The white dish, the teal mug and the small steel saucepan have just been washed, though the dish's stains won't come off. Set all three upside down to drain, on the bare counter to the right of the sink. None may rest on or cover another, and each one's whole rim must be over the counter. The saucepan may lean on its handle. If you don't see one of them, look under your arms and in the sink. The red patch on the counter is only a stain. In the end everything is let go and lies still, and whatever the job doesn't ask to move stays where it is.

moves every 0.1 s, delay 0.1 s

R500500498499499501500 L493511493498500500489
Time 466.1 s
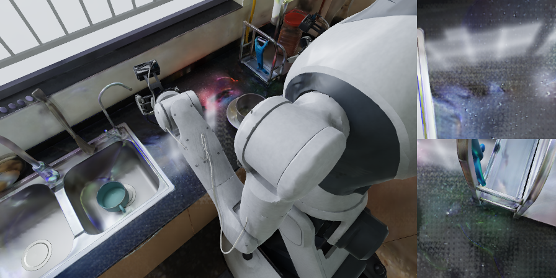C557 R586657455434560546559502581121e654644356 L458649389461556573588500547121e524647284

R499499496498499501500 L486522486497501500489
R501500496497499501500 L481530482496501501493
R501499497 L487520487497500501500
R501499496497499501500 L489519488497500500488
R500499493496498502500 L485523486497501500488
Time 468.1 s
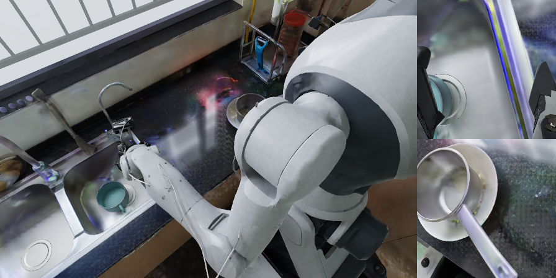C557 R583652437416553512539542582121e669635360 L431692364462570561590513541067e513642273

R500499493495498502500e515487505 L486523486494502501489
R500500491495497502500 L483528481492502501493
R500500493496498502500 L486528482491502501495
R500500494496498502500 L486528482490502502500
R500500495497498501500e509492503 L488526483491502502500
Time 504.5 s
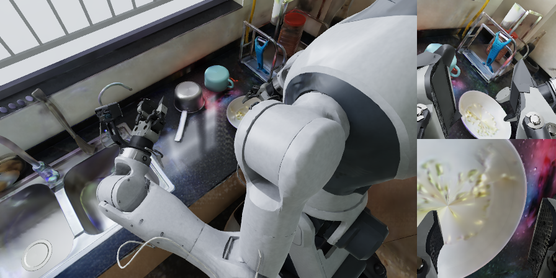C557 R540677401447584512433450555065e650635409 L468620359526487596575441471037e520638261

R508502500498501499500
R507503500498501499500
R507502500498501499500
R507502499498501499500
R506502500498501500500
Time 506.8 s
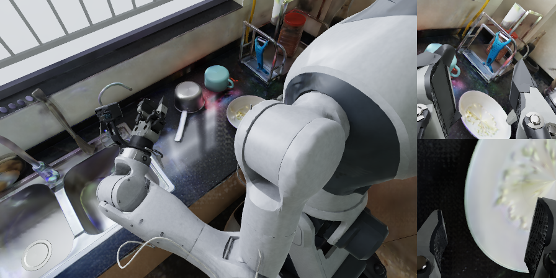C557 R563693394465594498427474564059e662627409 L468620359526487596575441471037e520638261

R500521497
R500519498
R499510498499500499460
R500504498499501499460
R499500498499500500460
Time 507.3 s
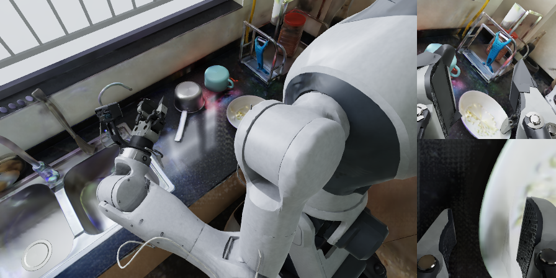C557 R563701394466594497427476564027e662629407 L468620359526487596575441471037e520638261

R499500499500500500474
R500500499500500500487
R501501500500500500488
R501501500500500500488
R501501499500500500488
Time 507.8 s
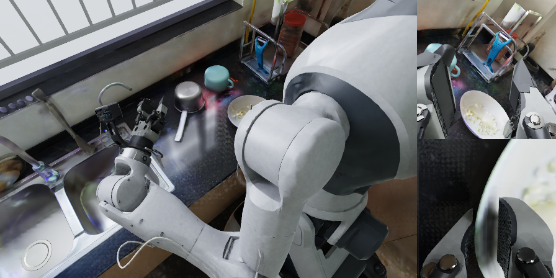C557 R563701394465594497428475564014e661629407 L468620359526487596575441471037e520638261

R499494501
R498488502
R495481504
R493477506
R491471508501500501490
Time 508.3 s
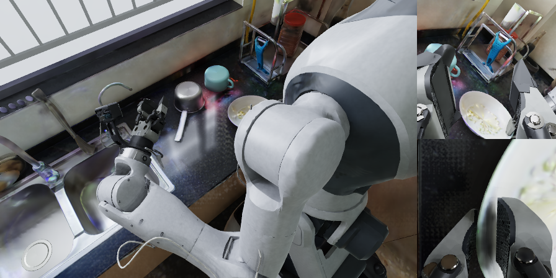C557 R562696394467594496427477565011e661629408 L468620359526487596575441471037e520638261

R490466509501500501491
R488464508500501502492
R487465505498501502493
R488469499495503502494
R488472495493506503494e492494513
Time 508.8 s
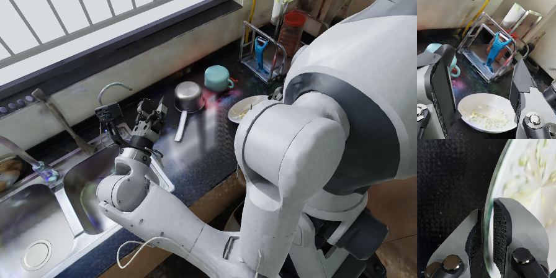C557 R559681395468594492429481568007e658628412 L468620359526487596575441471037e520638261

R490477489489508502494e494492513
R492480486487509501494
R493482485486511501494
R492482484485511502494
R494488489491506502494e501494506
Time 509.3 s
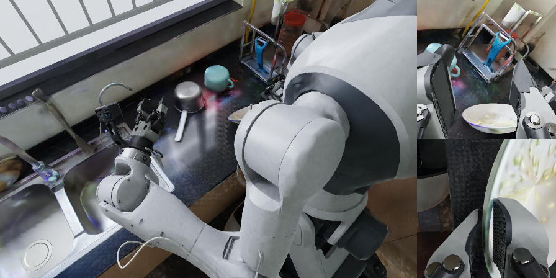C557 R557673387465590475443501582007e656627415 L468620359526487596575441471037e520638261

R496494497e499493507
R498496502
R497496501
R497496500
R497496500
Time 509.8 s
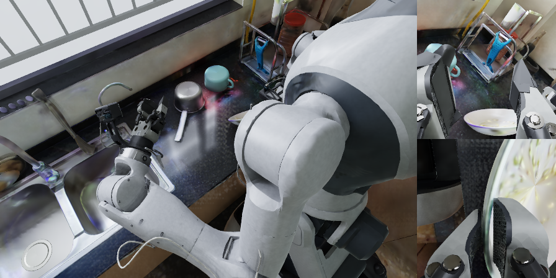C557 R556672386464589473444502583007e656626416 L468620359526487596575441471037e520638261

R498497501
R498498501
hold
hold
hold
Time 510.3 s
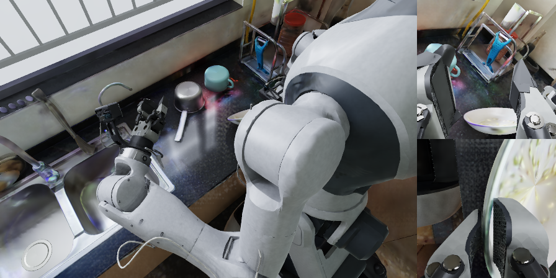C557 R556671386463589474444501583007e656626416 L468620359526487596575441471037e520638261

hold
R496490498493504500494
R492480497486508500494
R489477500484510500494
R489477501484511500494e500490509
R489477500484511500494e502488510
R491478502485510500494
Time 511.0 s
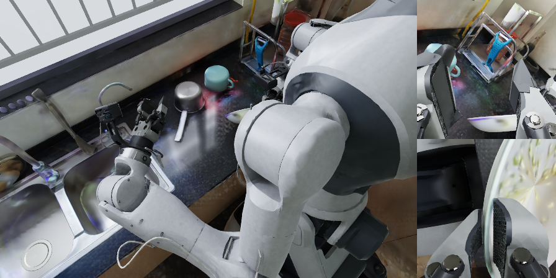C557 R552661384458580457457524587007e655624418 L468620359526487596575441471037e520638261

R491479502485510500494
R490480502484511500494
R489484501483511499494
R489487501483511499494
R488490502484511500494
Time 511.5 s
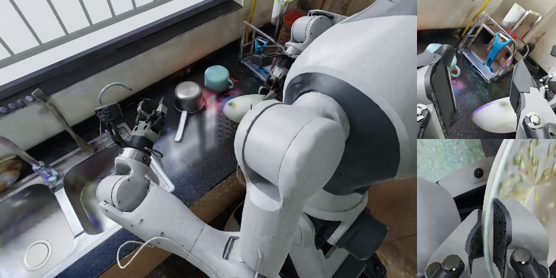C557 R546650384448565444473549583007e656623419 L468620359526487596575441471037e520638261

R488492503483511500494
R487496503483511499494
R486499504483511499494
R486502505483511500494
R486504506483511500494
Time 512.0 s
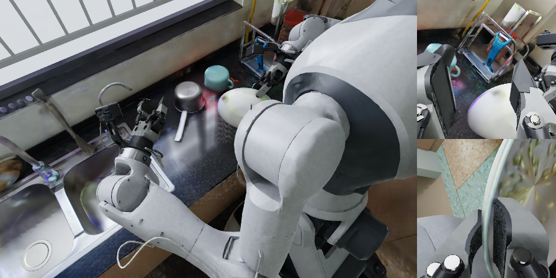C557 R539647386435546439489574567007e657626414 L468620359526487596575441471037e520638261

R485508506483511499494
R484510507483511499494
R484511507483512500494
R484512508482512500494
R484512507482511500495
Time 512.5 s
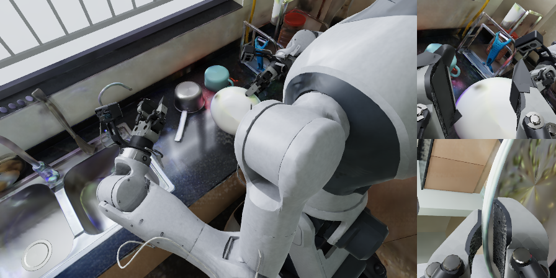C557 R531650390424530442500589546007e656632409 L468620359526487596575441471037e520638261

R483512507483511500494
R484512507484511500494
R485512507484510500494
R490515504488507500494
R493517502492505500494
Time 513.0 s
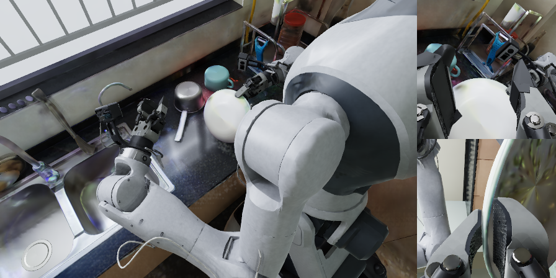C557 R523657394413515452506598518007e653638401 L468620359526487596575441471037e520638261

R497519499496502500495
R499520498
R499513501500500498514
R498504504502500496512
R504505509504499496517
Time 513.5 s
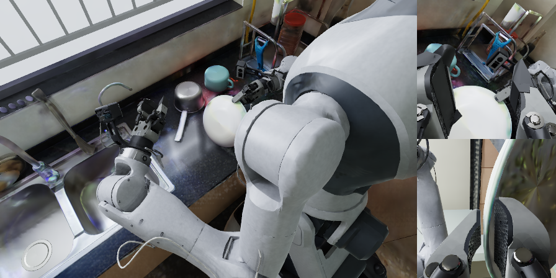C557 R522664395413515454508598516013e651640399 L468620359526487596575441471037e520638261

R512512513505499496509
R517521516505500495513e507496501
R518526516504500495509e507497499
R518531515503500495514
R517534513504500494509
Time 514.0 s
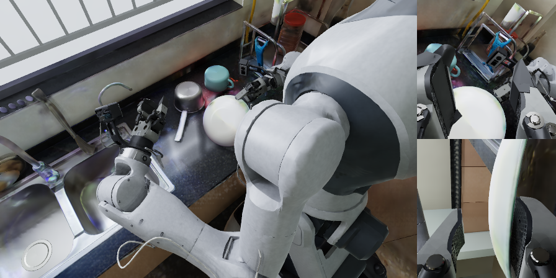C557 R527671402414524455514596524035e652639401 L468620359526487596575441471037e520638261

R515534511504500494513
R513534508504500495509
R510533506504499495513
R507531505504500495509
R504525503503500496509
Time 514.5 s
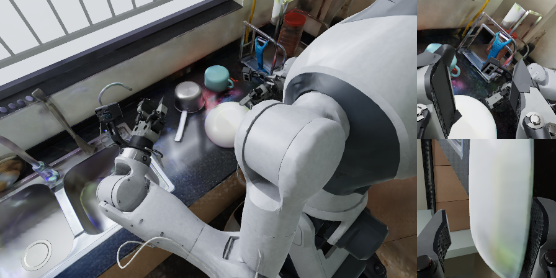C557 R533687408416535458523592532056e653638402 L468620359526487596575441471037e520638261

R504521500503500496500
R502513499506500494512
R500507497507500492510
R499500495509499491524e502499500
R499498495511499490519e501499501
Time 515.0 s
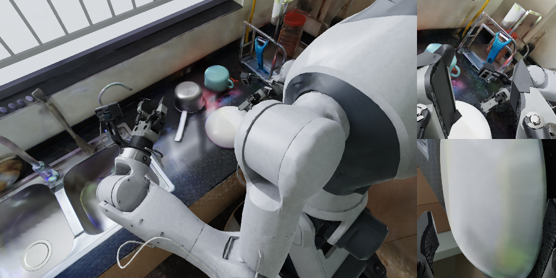C557 R534694408421549463533585541075e652638402 L468620359526487596575441471037e520638261

R500496496511499490528
R501499497510499490519
R505500502509499491522
R510501505508499492513
R514494510505498496507
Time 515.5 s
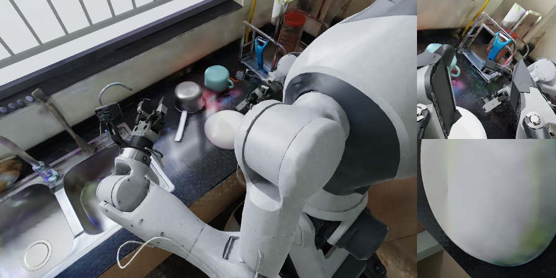C557 R535693409432569474548568556118e653636405 L468620359526487596575441471037e520638261

R516486512503496499500
R515470513507493501500
R512456511510490503500
R510448509511489504500
R510449510511490503500e511483511
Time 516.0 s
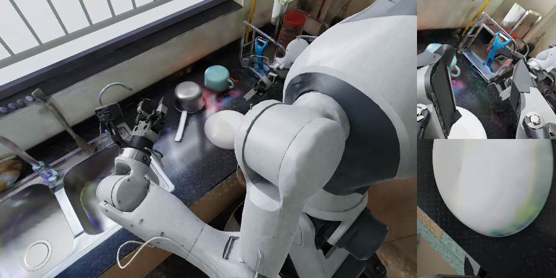C557 R540678413433569474538563568118e658630410 L468620359526487596575441471037e520638261

R507471506507494502500e505492504
R503492503
R503504499
R503504500
R503504500
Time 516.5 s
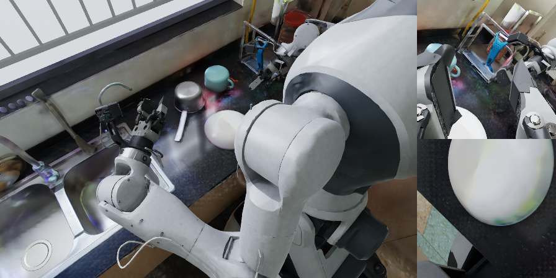C557 R541667416432569475531558575118e660626412 L468620359526487596575441471037e520638261

R502503500
hold
hold
hold
hold
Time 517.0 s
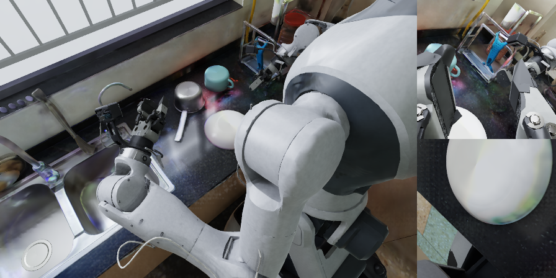C557 R542668416433570475532558575118e660626412 L468620359526487596575441471037e520638261

hold
hold
hold
hold
hold
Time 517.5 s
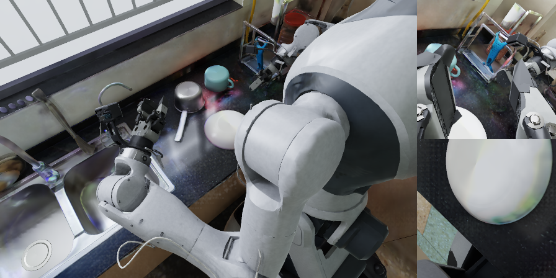C557 R542668416433570475532558575118e660626412 L468620359526487596575441471037e520638261

hold
hold
hold
hold
hold
